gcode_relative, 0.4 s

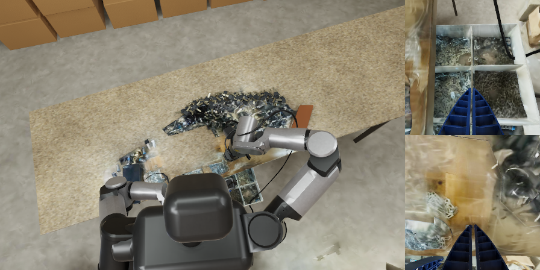R 319 -200 17, 6 2 -100, 34 -94 0, 4. L 191 -156 -31, 11 -67 -73, -99 -16 0, 2. Camera -19 -43 1171, 37 -2 -93, -9 -100 -2

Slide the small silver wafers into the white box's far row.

T1 G91 G1 X4.7 Y4.2 Z-0.2 A0.0 B-0.4 C0.9 S2.7
T2 G91 G1 X0.0 Y0.0 Z0.0 A0.0 B0.0 C0.0 S0.0
